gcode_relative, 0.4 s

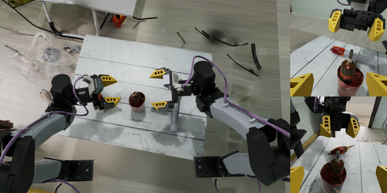R 278 -38 174, 1 99 -16, 100 0 6, 92. L 285 99 160, 20 -97 -13, -97 -22 11, 63. Camera 60 6 874, 27 -2 -96, -3 -100 1

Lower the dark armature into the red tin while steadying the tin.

T1 G91 G1 X0.3 Y0.3 Z-0.5 A0.2 B0.2 C-0.1 S92.6
T2 G91 G1 X0.2 Y-1.9 Z9.0 A-0.5 B-3.0 C-1.3 S63.9
